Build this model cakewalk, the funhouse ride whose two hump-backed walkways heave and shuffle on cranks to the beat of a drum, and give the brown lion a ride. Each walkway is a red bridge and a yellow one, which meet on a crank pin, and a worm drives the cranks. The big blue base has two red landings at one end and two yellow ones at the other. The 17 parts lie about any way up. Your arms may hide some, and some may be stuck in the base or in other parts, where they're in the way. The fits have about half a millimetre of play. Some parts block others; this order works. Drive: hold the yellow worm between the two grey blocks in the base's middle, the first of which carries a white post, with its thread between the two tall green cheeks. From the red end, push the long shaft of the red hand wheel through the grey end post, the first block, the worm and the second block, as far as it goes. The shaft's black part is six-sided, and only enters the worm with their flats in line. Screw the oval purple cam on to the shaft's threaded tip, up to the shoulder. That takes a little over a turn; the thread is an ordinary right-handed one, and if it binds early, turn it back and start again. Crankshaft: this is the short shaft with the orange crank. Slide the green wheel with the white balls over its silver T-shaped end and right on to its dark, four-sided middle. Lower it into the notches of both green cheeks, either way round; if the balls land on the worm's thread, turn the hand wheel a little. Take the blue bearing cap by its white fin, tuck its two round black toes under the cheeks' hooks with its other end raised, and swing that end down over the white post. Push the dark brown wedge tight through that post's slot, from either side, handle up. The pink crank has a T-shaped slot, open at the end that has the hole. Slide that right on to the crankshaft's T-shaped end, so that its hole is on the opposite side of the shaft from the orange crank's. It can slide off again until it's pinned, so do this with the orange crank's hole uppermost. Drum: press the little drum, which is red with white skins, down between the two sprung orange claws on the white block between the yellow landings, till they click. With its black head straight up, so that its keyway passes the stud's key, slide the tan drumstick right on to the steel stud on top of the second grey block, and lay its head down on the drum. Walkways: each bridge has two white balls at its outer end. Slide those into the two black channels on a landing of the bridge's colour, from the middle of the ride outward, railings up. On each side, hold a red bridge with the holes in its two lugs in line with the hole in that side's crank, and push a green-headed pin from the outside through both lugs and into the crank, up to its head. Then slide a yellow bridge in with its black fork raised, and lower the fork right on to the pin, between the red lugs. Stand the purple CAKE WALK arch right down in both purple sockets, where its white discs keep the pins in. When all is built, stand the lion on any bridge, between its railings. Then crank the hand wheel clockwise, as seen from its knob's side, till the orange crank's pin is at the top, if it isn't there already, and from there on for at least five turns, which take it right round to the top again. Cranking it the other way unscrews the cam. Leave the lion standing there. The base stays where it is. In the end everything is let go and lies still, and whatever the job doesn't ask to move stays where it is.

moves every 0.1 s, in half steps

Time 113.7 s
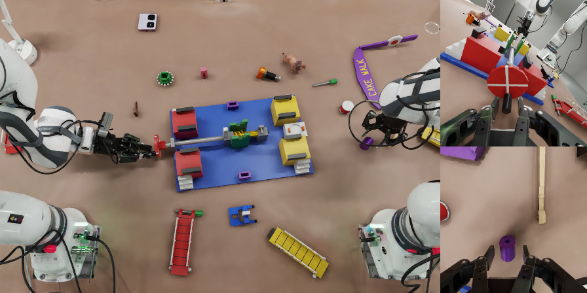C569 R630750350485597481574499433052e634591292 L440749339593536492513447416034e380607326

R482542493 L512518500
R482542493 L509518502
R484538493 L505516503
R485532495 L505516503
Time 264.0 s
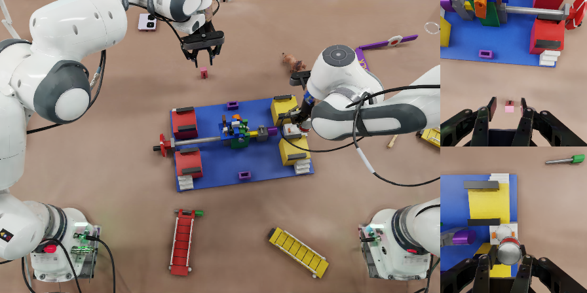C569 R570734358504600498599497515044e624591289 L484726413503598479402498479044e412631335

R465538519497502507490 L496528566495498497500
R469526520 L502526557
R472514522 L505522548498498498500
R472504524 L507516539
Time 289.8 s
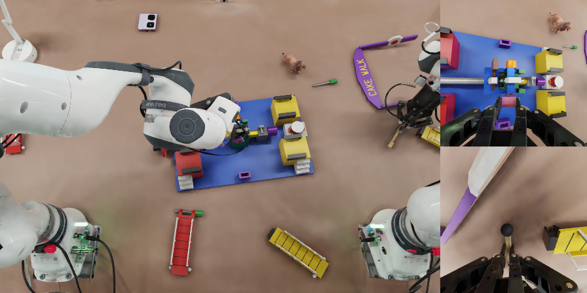C569 R661757364470586460580500440007e647605323 L512721342531590530592464513025e402597295

L506508499
L506508501
L504506501
L504504499
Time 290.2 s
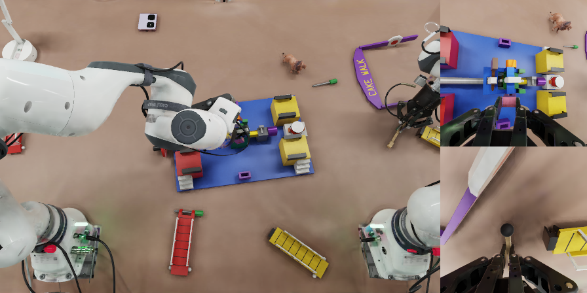C569 R661757364470586460580500440007e647605323 L512722342531590530592464513025e402597296

L502502500
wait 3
L504506499
L506512499
L508516500
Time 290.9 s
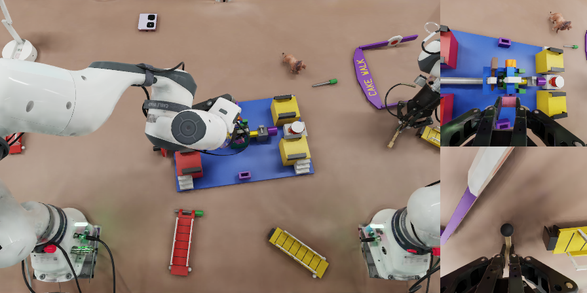C569 R661757364470586459580500440007e647605323 L512723342531590530592463513025e403598296

L510520500
L510520500
L510520500
L510520500
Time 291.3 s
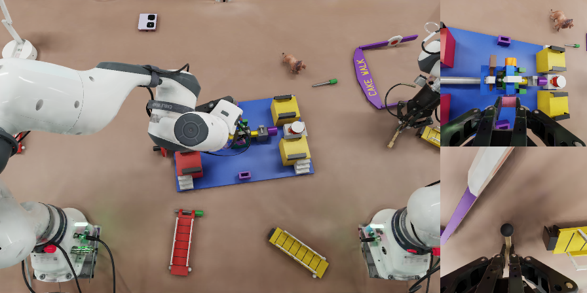C569 R661757364470586459580500440007e647605323 L513726342531590530592463513025e405599298

L510518500
L508518500
L508516500
L508514500
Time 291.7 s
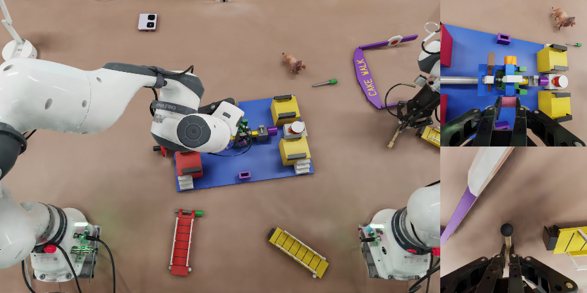C569 R661757364470586459580500440007e647605323 L514728342531590530592464513025e407600299

L506514501
L506514501
L506514501
L504510501
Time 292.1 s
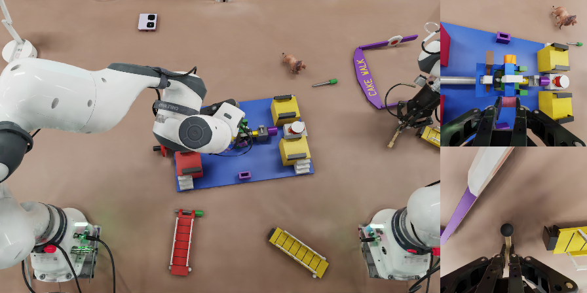C569 R661757364470586459580500440007e647605323 L515730342532590530592463513025e408601300

L502506500
L502506500
L502506500
L502506500
L502506500
L502506500
L502506500
L502506500
L502506500
L502506500
L502506500
L502506500
L500504500
L500500500
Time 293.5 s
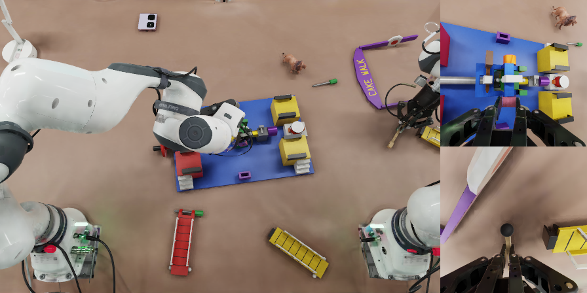C569 R661757363470586459580500440007e647605322 L515730343532590530592463513025e408601300

L500500500498500500514
L500500500498500500510
L500500500498500500510
L500500500498500500505
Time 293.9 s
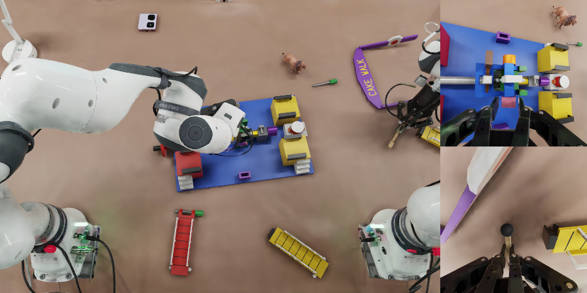C569 R661757363470586459580500440007e647605322 L515730343532590530592463513035e408601300

hold
hold
L498496498
L496496499
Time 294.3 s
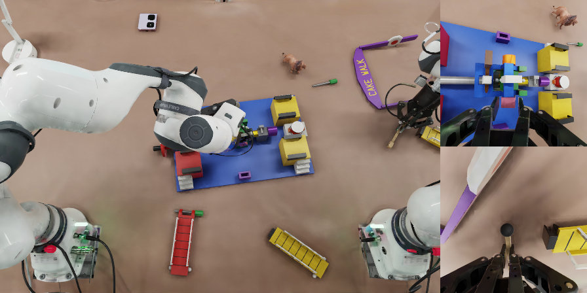C569 R661757363470586459580500440007e647605322 L515730343532590530592463513035e409602300

L496498499
L496498499
L496498499
L496498499
L496498499
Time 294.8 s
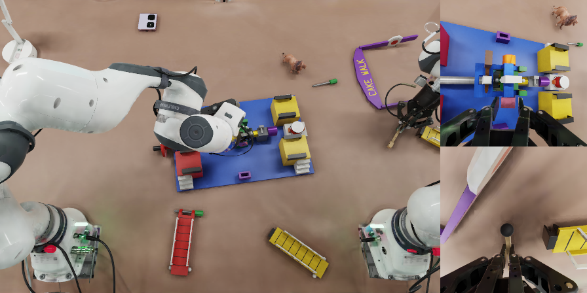C569 R661757363470586459580500440007e647605322 L515730343531590530592463513035e409602300

L496498499
L495498497
L497498496
L497498496
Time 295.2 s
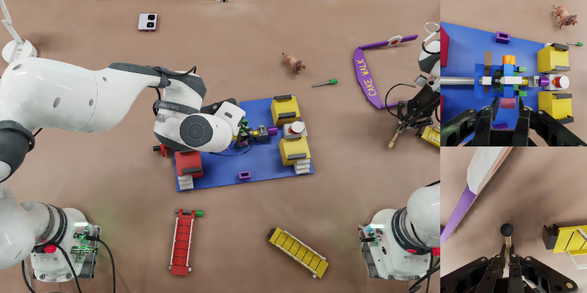C569 R661757363470586459580500440007e647605322 L515730343532590530592463513035e408601300

L497498496
L495498497
L495498497
L495498497
L496498499
L496498499
L496498499
L496498499
R502472502 L492484487
R502442502 L485468476
R478420522501502496493 L476438460505500503500
R451406542502506491493 L464412448509500504500
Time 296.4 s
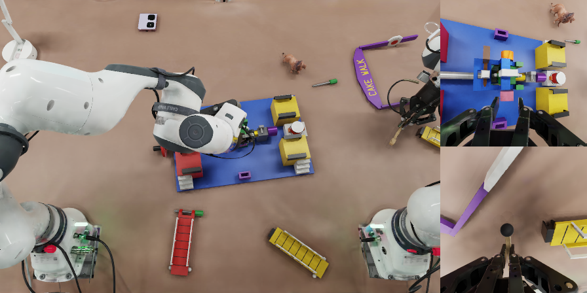C569 R660751366470587461580500440007e646603319 L516726339532590528592463513035e407600298

R431424556504506489493 L467430455514500508500
R420450560504504487493 L473456464518498509500
R419474558502504487493 L485488472518496511500
R441492544500504490493 L493506483514496508500
